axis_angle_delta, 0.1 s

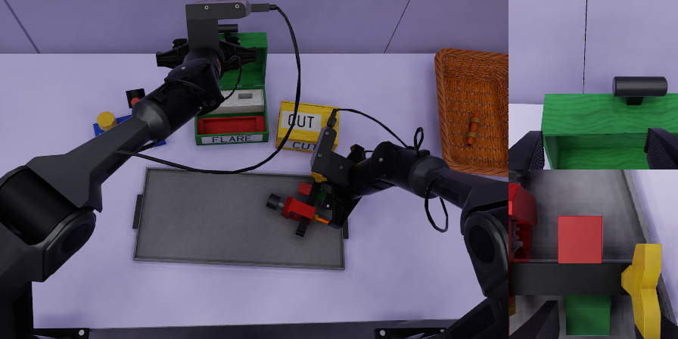R 297 -184 32, 12 29 -95, 94 -35 1, 45. L 514 49 204, 78 5 -62, 7 -100 1, 59. Camera -4 -6 855, 39 -4 -92, -1 -100 4

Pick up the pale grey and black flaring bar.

right position: -0.4 0.4 -0.9; rotation: 0.36 0.86 -0.37 0.9; gripper: 4.6
left position: 0.0 0.0 0.0; rotation: -0.10 0.23 0.97 0.1; gripper: 6.0
